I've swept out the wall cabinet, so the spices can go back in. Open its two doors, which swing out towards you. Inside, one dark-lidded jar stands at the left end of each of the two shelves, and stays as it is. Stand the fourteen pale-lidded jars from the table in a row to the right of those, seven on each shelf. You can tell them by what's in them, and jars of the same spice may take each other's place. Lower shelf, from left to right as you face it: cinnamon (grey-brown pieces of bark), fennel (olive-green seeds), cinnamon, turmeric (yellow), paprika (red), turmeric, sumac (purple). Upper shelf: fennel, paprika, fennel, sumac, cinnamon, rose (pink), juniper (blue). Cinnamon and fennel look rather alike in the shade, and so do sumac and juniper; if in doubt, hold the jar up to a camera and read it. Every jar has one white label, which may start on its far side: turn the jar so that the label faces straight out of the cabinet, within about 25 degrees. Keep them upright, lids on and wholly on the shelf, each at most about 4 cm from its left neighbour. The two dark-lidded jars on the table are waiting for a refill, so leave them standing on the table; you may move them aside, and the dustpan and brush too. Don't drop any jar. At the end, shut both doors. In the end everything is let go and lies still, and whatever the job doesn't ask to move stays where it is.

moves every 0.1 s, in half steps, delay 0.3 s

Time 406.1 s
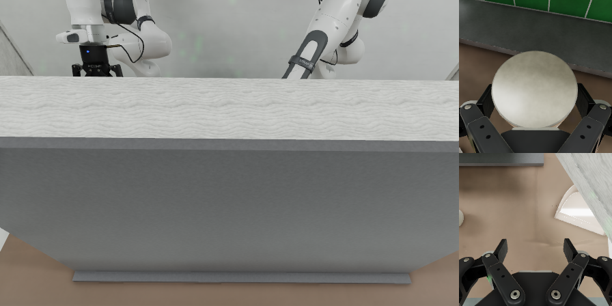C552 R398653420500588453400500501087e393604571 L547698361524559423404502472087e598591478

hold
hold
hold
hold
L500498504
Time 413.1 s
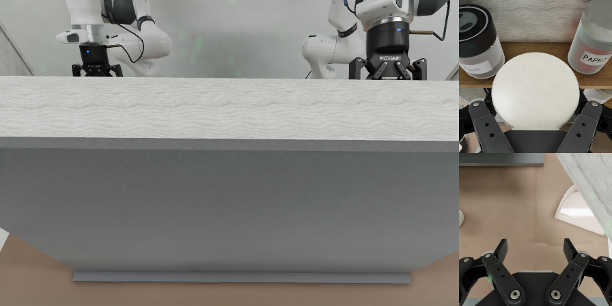C552 R398653420500588453400500501086e393604571 L580595346500560420400500500078e610581509

L497504384
L499504390
L501502394
L503506420
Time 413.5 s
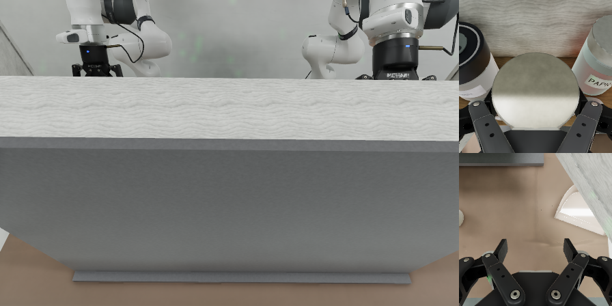C552 R398653420500588453400500501086e393604571 L580596334500561420400500500078e608583497

L504508444
L504512464
L504512478
L506508484
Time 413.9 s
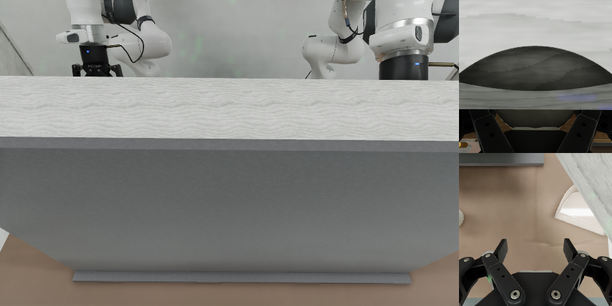C552 R398653420500588453400500501086e393604571 L579597322500561420400500500078e607586486

L506508486
L506508486
L506508486
L506508486
L506508486
L504506486
L502504486
L498500488
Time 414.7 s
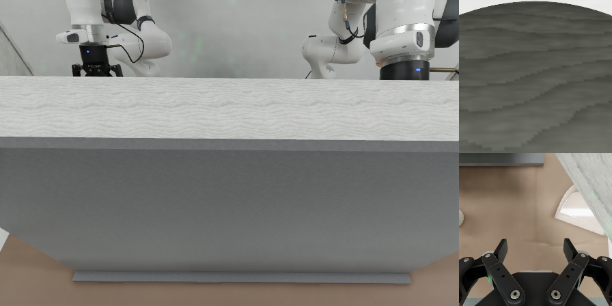C552 R398653420500588453400500501086e393604571 L580598320500561421400500500078e607587484

L494496492
L494496494
L496498498
hold
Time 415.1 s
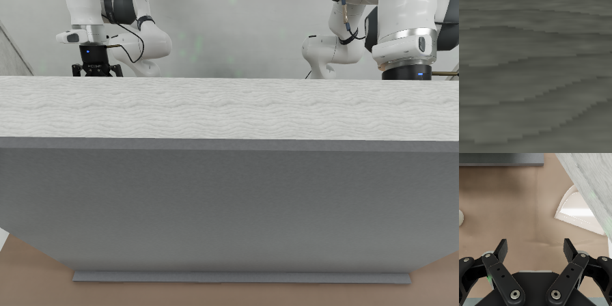C552 R398653420500588453400500501086e393604571 L580599319500561421400500500078e607588483

hold
hold
L502500502500500500514
L500500502500500500510
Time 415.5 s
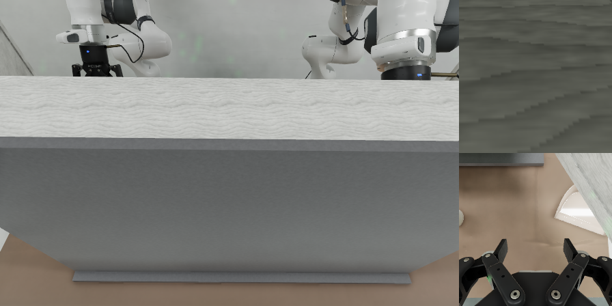C552 R398653420500588453400500501086e393604571 L580598318500560420400500500078e606588482

L500500502500500500510
L500502502500500500507
L502510504
L502512504
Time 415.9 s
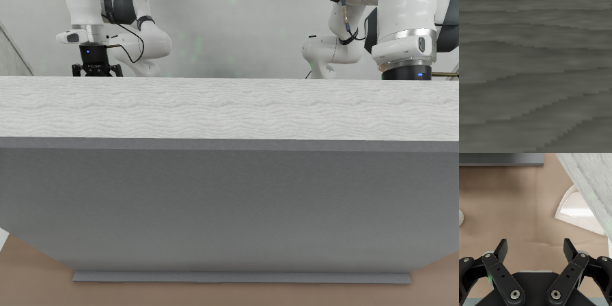C552 R398653420500588453400500501086e393604571 L580597318499559419400499500088e607588482

L500512504
L500512504
L500512504
L500508504
L500504504
